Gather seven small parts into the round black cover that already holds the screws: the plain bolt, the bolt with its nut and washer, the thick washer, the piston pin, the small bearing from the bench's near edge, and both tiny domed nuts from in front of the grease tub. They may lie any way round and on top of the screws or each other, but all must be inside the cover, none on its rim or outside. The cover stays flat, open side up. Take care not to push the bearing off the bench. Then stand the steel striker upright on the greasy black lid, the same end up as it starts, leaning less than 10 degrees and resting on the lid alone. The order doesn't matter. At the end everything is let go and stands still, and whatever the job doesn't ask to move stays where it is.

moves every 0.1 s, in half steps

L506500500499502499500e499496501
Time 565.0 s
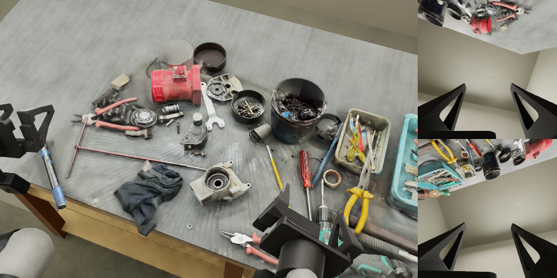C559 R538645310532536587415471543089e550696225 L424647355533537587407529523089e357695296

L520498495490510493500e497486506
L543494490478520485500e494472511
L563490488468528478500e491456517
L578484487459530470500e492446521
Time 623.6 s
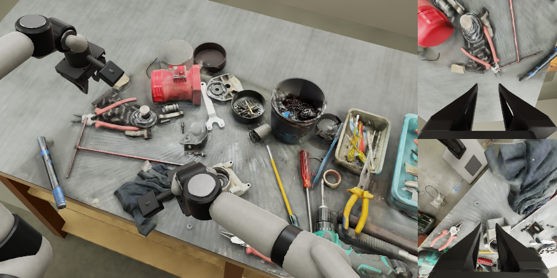C559 R490720340501600505459496591027e547644270 L428703410499600499449499414041e392633329

R490524463493500501500
R487526463491498503500
R490520471494498503500e493488495
R494520473494498503500e492486497
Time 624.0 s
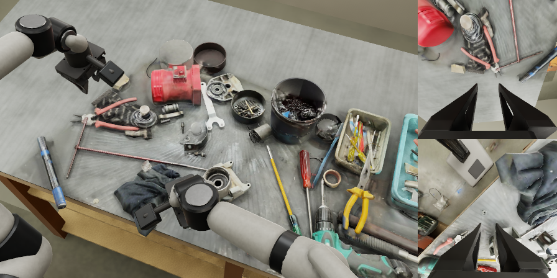C559 R488725333500600501459499591027e546644270 L428703410499600499449499414041e392633329

R495510480
R498506489
R498510489
R497514491
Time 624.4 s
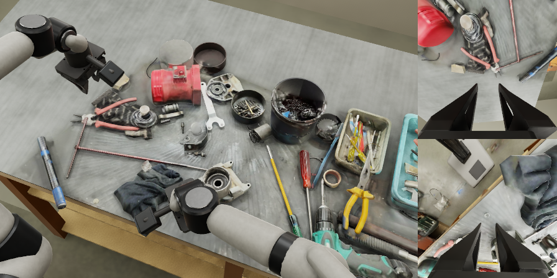C559 R488726333499600501458499591027e546643269 L428703410499600499449499414041e392633329

R497516494
R497516494e490492510
R500514494e488490508
R499504496
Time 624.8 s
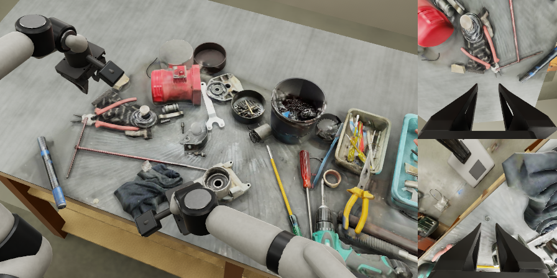C559 R488729332500600501459499591027e545642270 L428703410499600499449499414041e392633329

R496500496
R499500496
R500500494
R499500496
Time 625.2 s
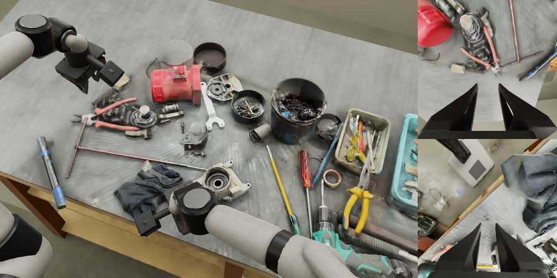C559 R488729332499600501458499591027e545642271 L428703410499600499449499414041e392633329

R499500496
R502502496
R500502497
hold
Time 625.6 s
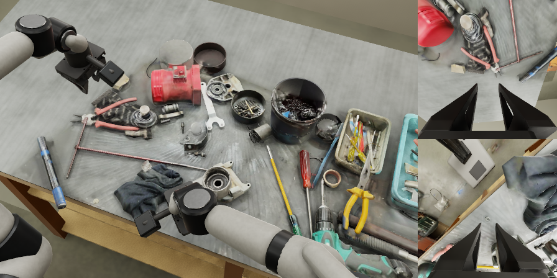C559 R488729332499600500458499591027e545642271 L428703410499600499449499414041e392633329

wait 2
R504512499497500500500
R506524497496502498500
R503528497
R497526497
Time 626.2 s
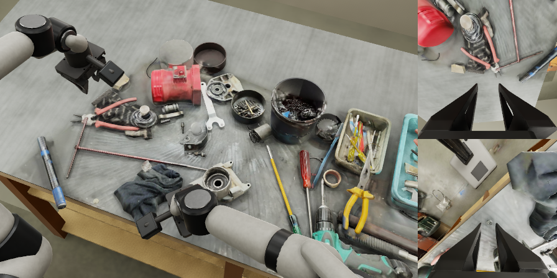C559 R488732331500600498459502591027e545643272 L428703410499600499449499414041e392633329

R500518503
R501514504
R501510504
R503510503
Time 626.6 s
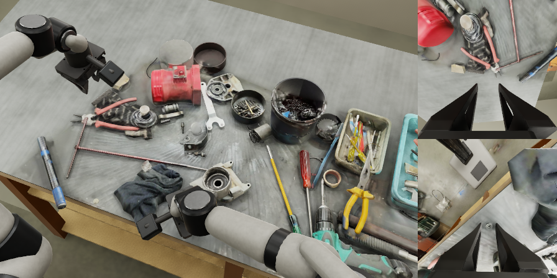C559 R488734331499600498459502591027e545644273 L428703410499600499449499414041e392633329

R501506501500500500473
R501504501500500500473e496496504
R501504501500500500487e496494504
R501504501500500500490
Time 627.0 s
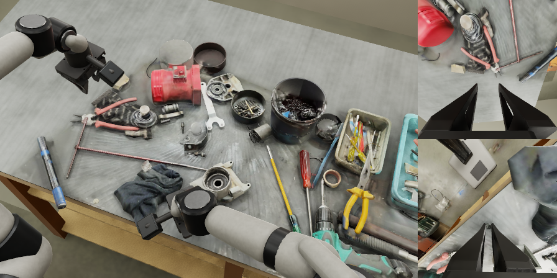C559 R488735332500600498459501591011e544643273 L428703410499600499449499414041e392633329

R501504501500500500490
R500504500500500500490
R500488500
R500474500
R499450499
R499430501
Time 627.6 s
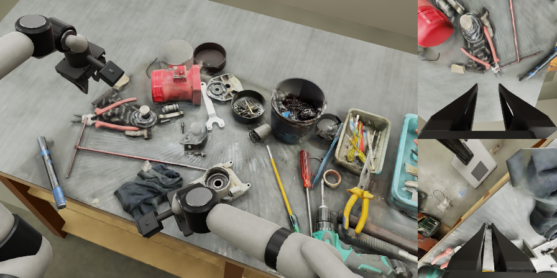C559 R489730332499600497459502591011e544642272 L428703410499600499449499414041e392633329

R496450501
R497480500
R496494496
R495496494
R495496494
R496496496
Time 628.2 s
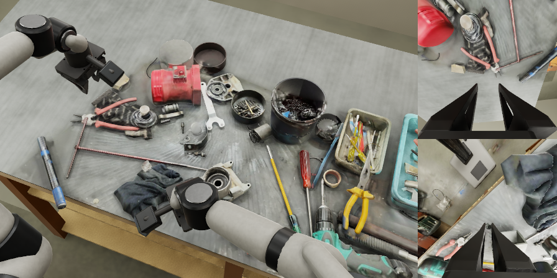C559 R489726332500600498459501591011e544639270 L428703410499600499449499414041e392633329

R496496496
R497498497
hold
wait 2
R509478522504498496490
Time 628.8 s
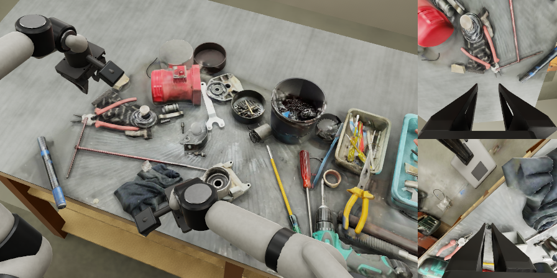C559 R488725332500600498458502591011e544639270 L428703410499600499449499414041e392633329

R517460544507498493490
R526454566512498492490
R530466568512498492490
R527470565512498492490
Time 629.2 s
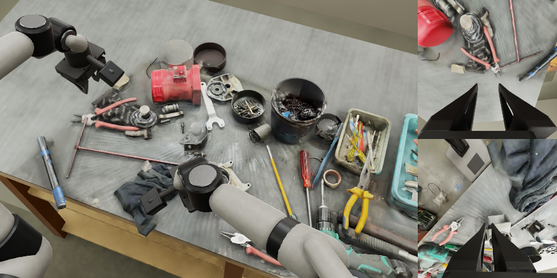C559 R493718342504600504457498590011e542637271 L428703410499600499449499414041e392633329

R518480543507498493490
R519486547509498492490
R526490560509496492490
R535486576513498491490
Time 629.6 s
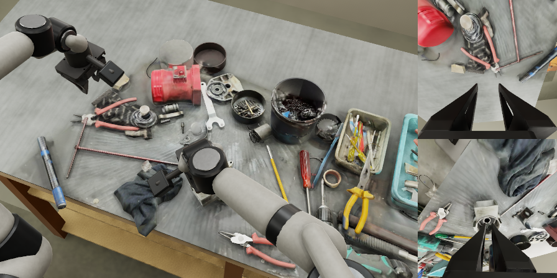C559 R497714353509599511455495589011e541637274 L428703410499600499449499414041e392633329

R520496545507500496490
R514502542504498496490
R523500560507496493490
R533498576512498492490
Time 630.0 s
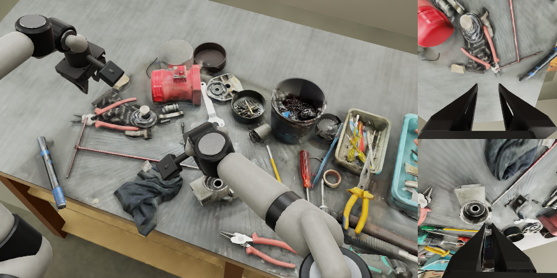C559 R502713364513598516454492588011e540639278 L428703410499600499449499414041e392633329

R521502546507498496490
R517508547507498496490
R525508562510498493490
R531508575512498492490
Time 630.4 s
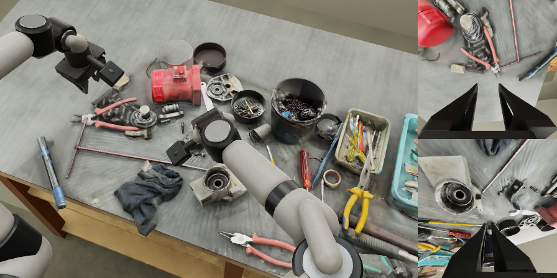C559 R507713374518596521453490587011e538642283 L428703410499600499449499414041e392633329

R517508547507496496490
R515510549509496497490
R523514563512496495490
R531516575512498492490
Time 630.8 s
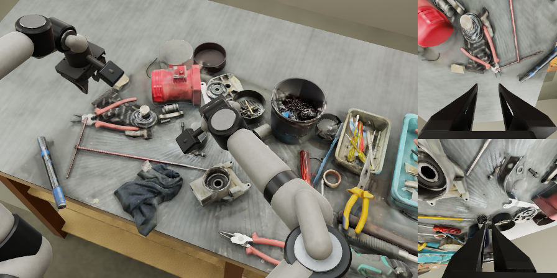C559 R512715385521594527450487586011e536645289 L428703410499600499449499414041e392633329

R515516546507498496490
R510516546507498496490
R520520560510496493490
R528524572513496493490
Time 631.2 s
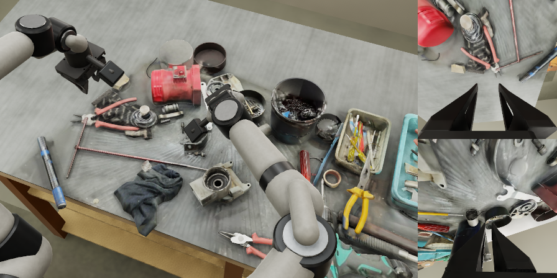C559 R517717396525591533448484584011e533650294 L428703410499600499449499414041e392633329

R515522543507498496490
R511522541506498497490
R514522550509496495490
R519528547509498495490
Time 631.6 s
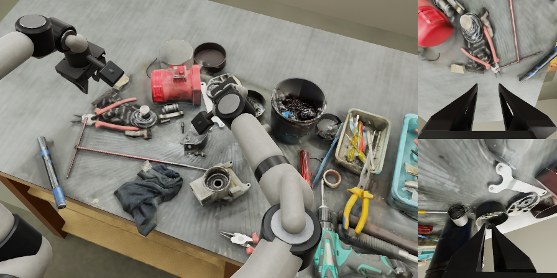C559 R520721405528588537447482583011e530654300 L428703410499600499449499414041e392633329

R511528536506498497490
R506518530
R506516524504498499490
R506516521506498497490
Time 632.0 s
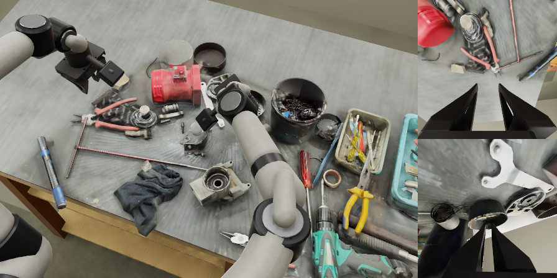C559 R522724410529587540446480582011e527658303 L428703410499600499449499414041e392633329

R505518517
R504514516503498497490
R504512513
R504512513
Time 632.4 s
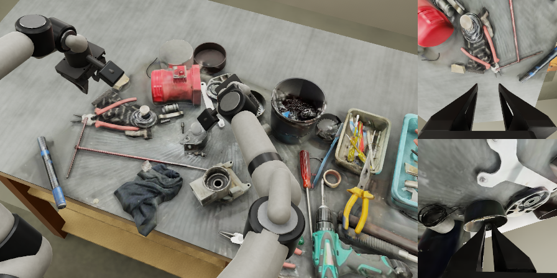C559 R523725412530586541445480581011e525659305 L428703410499600499449499414041e392633329

R504512513503498500490
R505512512
R501510507501500499514
R501506504501500499513
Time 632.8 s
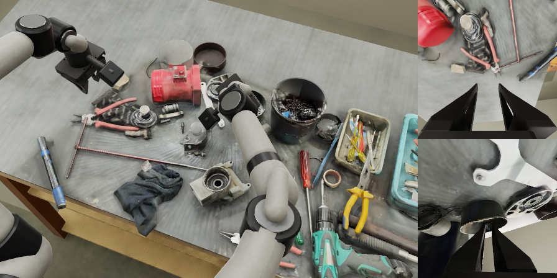C559 R523726414530586542444480581017e524660306 L428703410499600499449499414041e392633329

R501504504501500499511
R503504503
R504504502
R504506502
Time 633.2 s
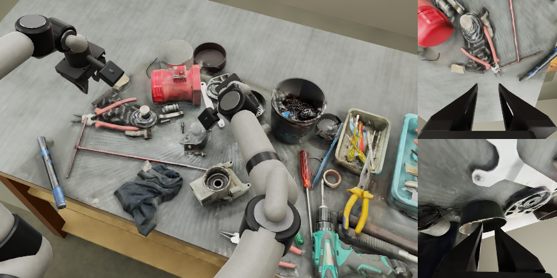C559 R523726414530585542444480580023e524661306 L428703410499600499449499414041e392633329

R504504502
R501504501
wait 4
R504484496
R505468490
